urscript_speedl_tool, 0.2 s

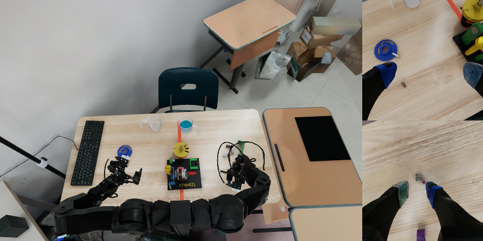R 261 1208 291, -9 94 -32, -97 -1 24, 23. L -257 1042 344, 29 67 68, 92 1 -40, 91. Camera 1242, -1 87 50, 100 2 0

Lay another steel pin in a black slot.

speedl(in_tool([0.000, 0.000, 0.014, 0.00, 0.00, 0.00]), a=5) # right
rq_move(191) # right
speedl(in_tool([0.000, 0.000, 0.000, 0.00, 0.00, 0.00]), a=5) # left
rq_move(0) # left
